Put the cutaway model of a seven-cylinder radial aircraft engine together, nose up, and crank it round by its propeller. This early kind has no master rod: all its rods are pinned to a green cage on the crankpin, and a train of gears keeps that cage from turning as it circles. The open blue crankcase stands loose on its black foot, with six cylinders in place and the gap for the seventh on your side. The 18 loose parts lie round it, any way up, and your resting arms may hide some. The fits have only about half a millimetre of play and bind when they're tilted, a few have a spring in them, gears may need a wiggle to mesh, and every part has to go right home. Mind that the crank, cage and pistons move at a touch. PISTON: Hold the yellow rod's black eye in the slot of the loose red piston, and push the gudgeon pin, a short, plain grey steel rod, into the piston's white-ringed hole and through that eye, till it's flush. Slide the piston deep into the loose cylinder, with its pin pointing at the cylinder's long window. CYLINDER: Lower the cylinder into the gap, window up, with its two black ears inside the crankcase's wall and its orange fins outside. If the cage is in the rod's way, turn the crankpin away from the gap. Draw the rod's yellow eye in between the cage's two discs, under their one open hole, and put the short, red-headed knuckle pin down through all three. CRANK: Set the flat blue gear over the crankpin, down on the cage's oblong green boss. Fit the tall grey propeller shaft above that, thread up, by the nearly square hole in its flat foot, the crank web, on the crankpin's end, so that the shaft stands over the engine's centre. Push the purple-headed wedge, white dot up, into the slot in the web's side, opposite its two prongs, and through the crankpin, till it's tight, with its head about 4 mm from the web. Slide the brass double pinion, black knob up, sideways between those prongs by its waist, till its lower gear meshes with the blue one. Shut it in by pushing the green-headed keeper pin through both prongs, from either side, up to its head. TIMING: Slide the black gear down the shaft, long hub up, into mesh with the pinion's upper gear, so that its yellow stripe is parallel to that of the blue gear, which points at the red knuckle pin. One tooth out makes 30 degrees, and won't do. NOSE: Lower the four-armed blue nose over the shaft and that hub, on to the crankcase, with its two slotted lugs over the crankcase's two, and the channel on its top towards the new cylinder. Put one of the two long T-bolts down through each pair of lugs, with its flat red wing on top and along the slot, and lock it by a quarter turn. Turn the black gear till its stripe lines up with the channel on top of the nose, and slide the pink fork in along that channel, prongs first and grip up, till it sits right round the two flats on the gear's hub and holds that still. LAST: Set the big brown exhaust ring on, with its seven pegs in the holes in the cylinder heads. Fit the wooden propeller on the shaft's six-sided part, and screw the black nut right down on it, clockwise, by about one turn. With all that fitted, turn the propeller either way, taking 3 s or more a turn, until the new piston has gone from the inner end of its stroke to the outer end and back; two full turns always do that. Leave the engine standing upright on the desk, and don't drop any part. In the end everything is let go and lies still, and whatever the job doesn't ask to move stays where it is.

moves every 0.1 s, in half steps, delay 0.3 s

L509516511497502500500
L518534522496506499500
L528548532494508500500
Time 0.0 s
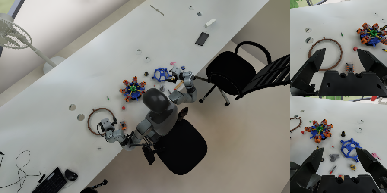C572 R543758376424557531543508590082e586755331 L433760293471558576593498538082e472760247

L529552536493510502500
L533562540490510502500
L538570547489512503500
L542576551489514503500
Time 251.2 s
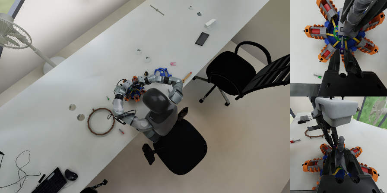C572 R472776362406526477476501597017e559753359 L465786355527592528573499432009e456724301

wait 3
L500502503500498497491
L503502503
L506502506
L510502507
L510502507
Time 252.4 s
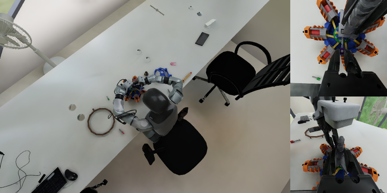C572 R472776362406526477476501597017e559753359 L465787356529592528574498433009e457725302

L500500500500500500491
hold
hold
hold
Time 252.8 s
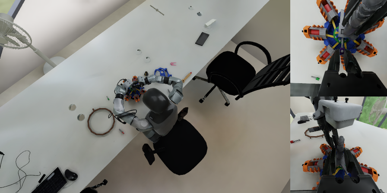C572 R472776362406526477476501597017e559753359 L466787356529592527575496434009e457725302

hold
hold
L500500500500502503491
L497500500500504503491
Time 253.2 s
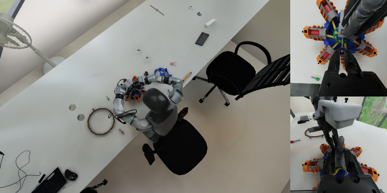C572 R472776362406526477476501597017e559753359 L466787356529591528574497433009e457725302

L497498500500506503491
L499498501
L500498503
L504498507
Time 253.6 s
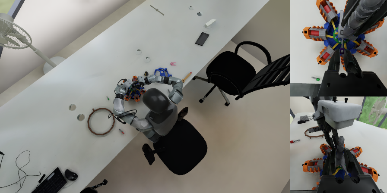C572 R472776362406526477476501597017e559753359 L466787356529591528573498432009e457725302

L507500510
L509498511
L512498511
L510498510
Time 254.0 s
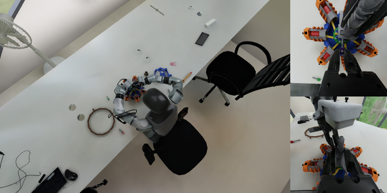C572 R472776362406526477476501597017e559753359 L466787357529592527573497432009e458725303

L510500510
L512500511
L510498510
L510500510
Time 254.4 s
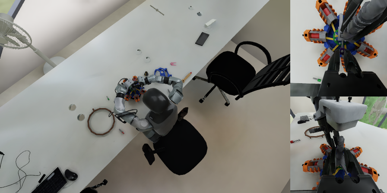C572 R472776362406526477476501597017e559753359 L467787358528592527573498431009e458725304

L512500511
L510500510
L512500514
L500500500500500500491
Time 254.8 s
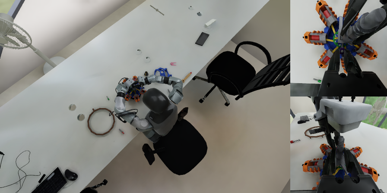C572 R472776362406526477476501597017e559753359 L468787358528592527573497431009e459726305

hold
hold
hold
hold
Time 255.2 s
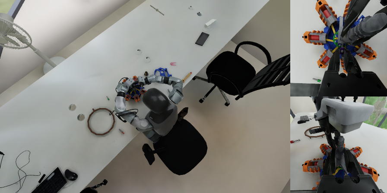C572 R472776362406526477476501597017e559753359 L468787359528592526573497432009e460726306

L501500501500500500514
L501500501500500500505
hold
hold
hold
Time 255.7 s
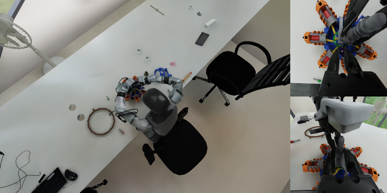C572 R472776362406526477476501597017e559753359 L468787359528592527573498431017e459726305

hold
hold
L500500500500500500504
hold
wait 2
